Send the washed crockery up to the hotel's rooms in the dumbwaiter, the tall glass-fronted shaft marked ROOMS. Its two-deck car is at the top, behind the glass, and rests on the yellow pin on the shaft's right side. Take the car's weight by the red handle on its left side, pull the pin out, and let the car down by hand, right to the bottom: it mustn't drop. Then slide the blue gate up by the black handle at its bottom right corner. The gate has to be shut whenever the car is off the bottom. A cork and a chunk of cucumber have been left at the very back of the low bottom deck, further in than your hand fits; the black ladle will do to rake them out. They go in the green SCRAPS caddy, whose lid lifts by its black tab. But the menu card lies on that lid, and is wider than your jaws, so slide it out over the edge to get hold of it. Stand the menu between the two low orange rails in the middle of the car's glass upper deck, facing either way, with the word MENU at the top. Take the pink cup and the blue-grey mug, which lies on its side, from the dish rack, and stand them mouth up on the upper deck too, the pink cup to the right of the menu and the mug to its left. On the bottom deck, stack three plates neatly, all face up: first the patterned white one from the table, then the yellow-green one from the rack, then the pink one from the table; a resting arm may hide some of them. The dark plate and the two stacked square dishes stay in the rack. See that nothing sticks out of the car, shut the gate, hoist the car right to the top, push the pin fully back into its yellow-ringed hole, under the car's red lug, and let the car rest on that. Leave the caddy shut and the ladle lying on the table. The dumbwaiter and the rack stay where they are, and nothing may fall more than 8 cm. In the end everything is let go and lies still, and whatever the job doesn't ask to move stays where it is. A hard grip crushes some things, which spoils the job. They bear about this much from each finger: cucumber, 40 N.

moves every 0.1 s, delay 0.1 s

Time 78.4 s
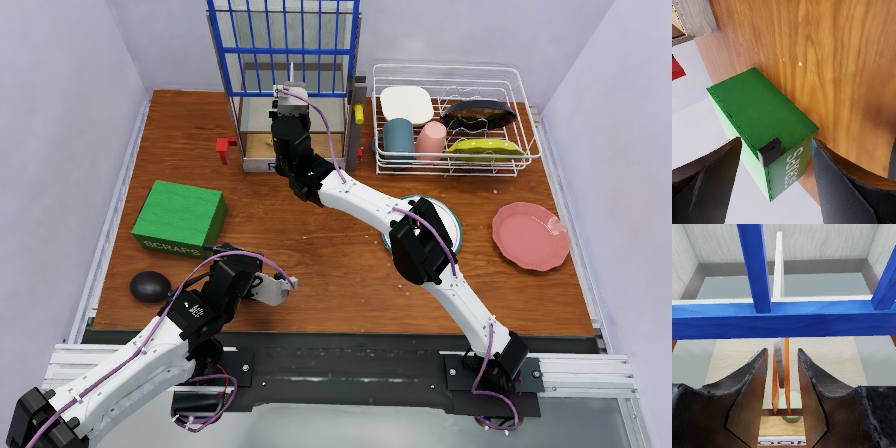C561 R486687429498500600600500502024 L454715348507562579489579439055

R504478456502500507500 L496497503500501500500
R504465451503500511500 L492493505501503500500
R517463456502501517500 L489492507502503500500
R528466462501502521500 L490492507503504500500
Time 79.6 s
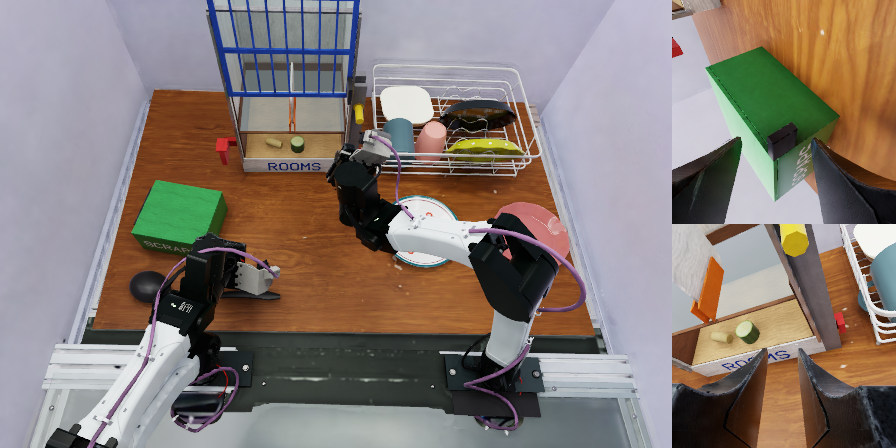C561 R520685397500511599591541496024 L444716354506560580491580441055

R563496470492500532500 L502504514
R564501471490500532500 L501504513502501500500
R564504474488499532500 L500504510501501500500
R563508476487498532500 L500504508
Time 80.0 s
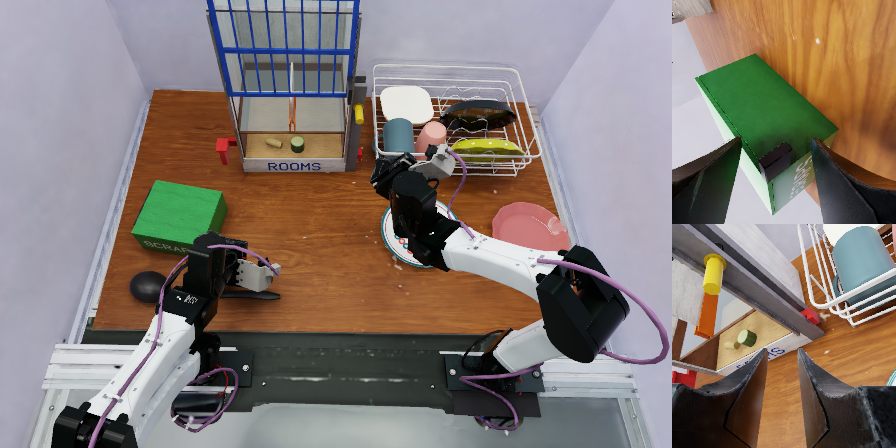C561 R540682391499515599577564491024 L445719357506561579490579440055

R562508480487498532500 L500501505
R560509482487498532500 L501499504
R558508486488498533500 L502497503
R557508489489498534500 L502496503
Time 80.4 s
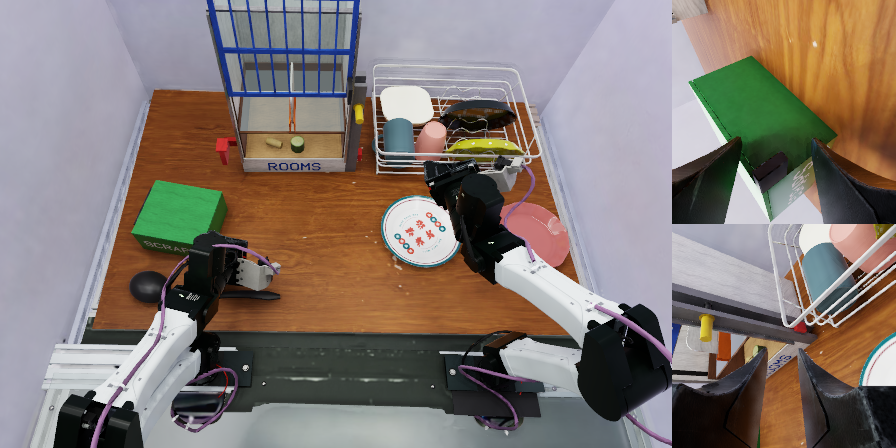C561 R565679388499520598552584483024 L444720358506561579490579440055

R559505493491499534500 L501498502
R560502495494500534500 L501498501
R559507503496503531500
R557512510496505527500
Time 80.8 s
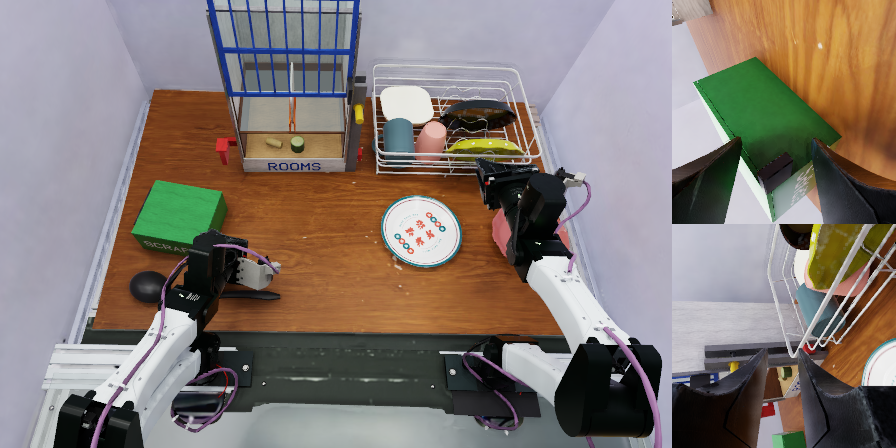C561 R591678388502524597522595476024 L445719358507560580490580441055

R531520519495501520500
R510519524495498514500
R493502519501495508500
R491484513505496503500
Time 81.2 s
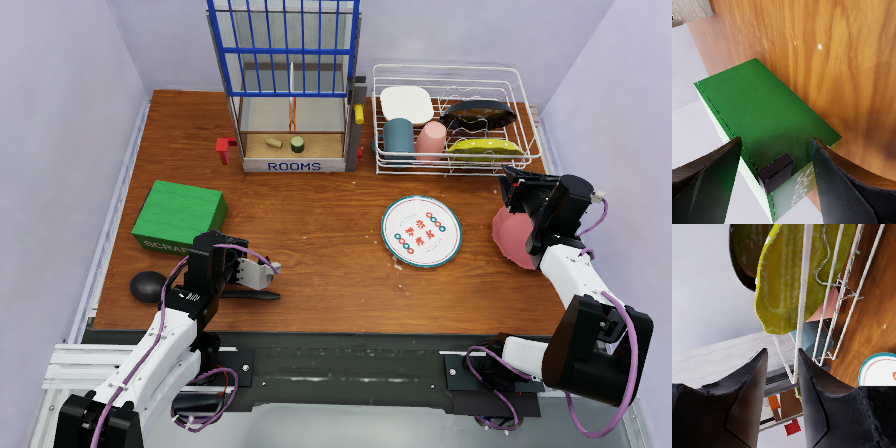C561 R605689392504535594501594465024 L445719358507560580489580441055

R492478507507497501500
R493479506506498500500
R494481505506498500500
R494482504505498500500
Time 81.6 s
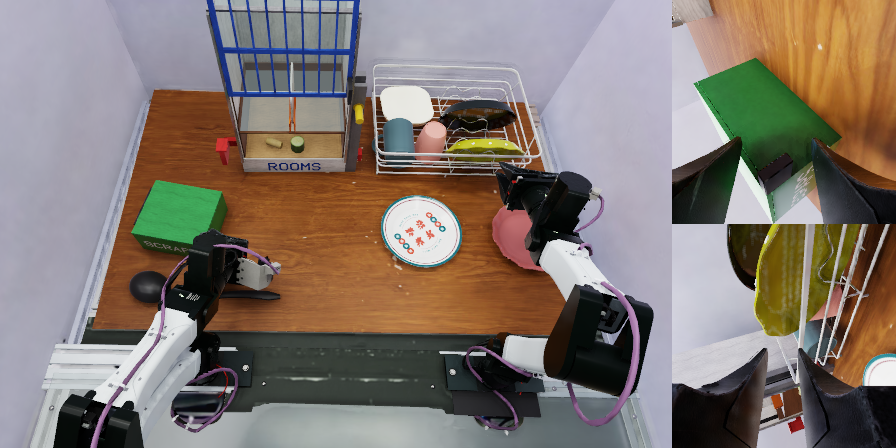C561 R604688394502534594500594466024 L445719358507560580489580441056

R495484504505498500500
R497489502503499500500
R498494500
R500497499
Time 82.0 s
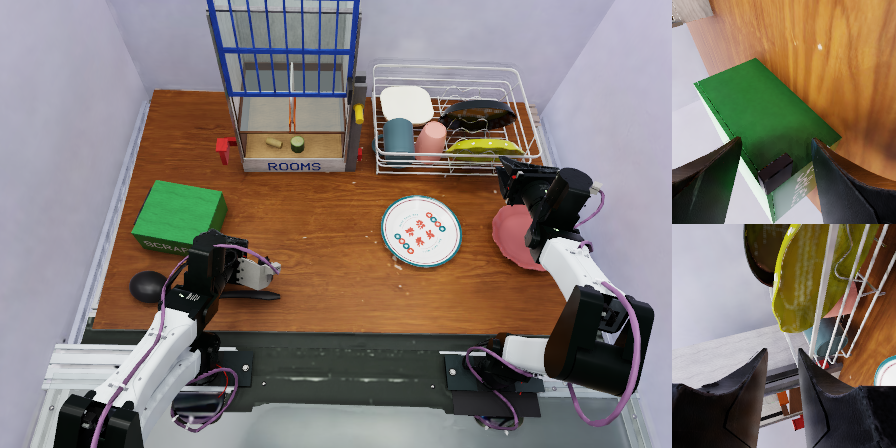C561 R603685395501530595500595470024 L445719358507560580489580441056

R500498499
hold
hold
hold
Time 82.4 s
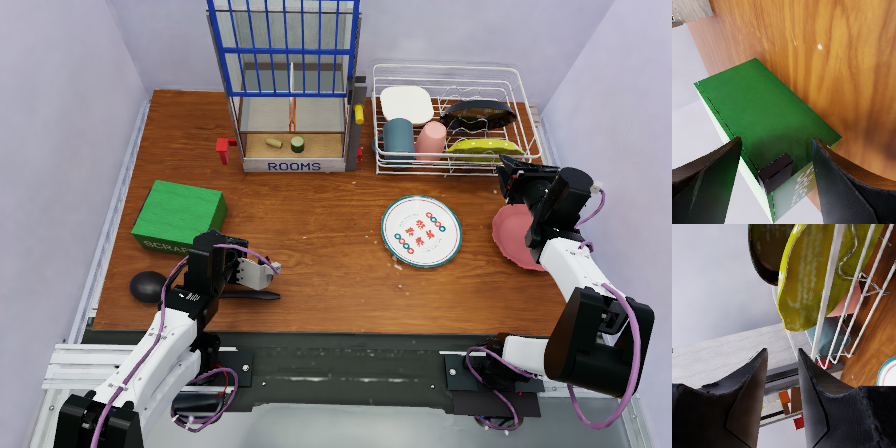C561 R603684395500529596500596471024 L445719358507560580489580441056

R500502500
R500502500
R500502499
R501502499
R500502499
R500503499
R501502500
R500502499
R500502500
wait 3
